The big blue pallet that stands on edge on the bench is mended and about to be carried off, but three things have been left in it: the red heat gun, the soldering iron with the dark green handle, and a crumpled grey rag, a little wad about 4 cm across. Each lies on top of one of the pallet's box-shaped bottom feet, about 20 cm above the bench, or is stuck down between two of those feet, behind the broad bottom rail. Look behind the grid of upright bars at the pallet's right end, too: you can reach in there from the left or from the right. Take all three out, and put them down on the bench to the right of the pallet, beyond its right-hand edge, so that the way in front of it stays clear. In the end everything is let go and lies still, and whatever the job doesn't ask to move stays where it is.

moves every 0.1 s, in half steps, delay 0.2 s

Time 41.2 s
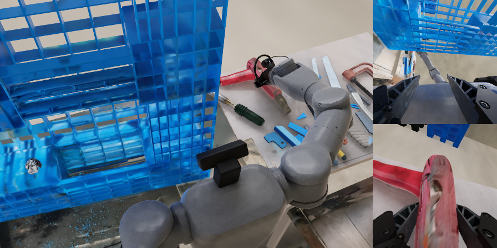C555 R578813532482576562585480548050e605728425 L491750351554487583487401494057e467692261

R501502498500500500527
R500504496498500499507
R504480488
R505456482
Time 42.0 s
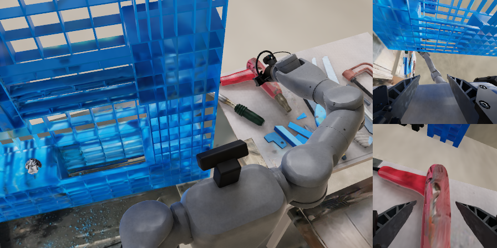C555 R578803528483577561585480549082e613723421 L491750351554487583487401494057e467692261

R507462490
R503486499
hold
hold
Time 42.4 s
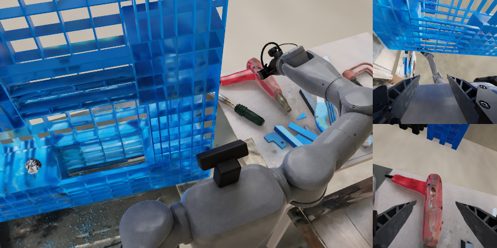C555 R580791525482576562585481548082e619718416 L491750351554487583487401494057e467692260

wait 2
L494506503502502505500e496508498
L474524511507506524500e487528495
L444540525518510548500e472554492
L409544547527510569500e461574493
L376528572534506581500e453586500
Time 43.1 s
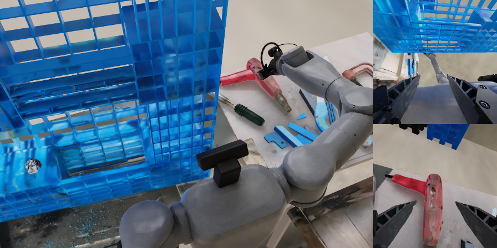C555 R580791525482576562585480548082e619718416 L488754352557492581499400490057e465696260

L353494594541500585500e449586507
L346456604545494582500e447580515
L358424597546490572500e451568519
L388414574538490556500e460550520
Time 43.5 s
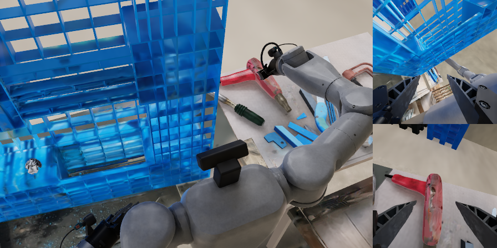C555 R580791525483576562585480548082e619718416 L461758368559507580552421468057e456711260

L432436543525494534500e476530515
L473472517511498513500e490514506
L495494504
hold
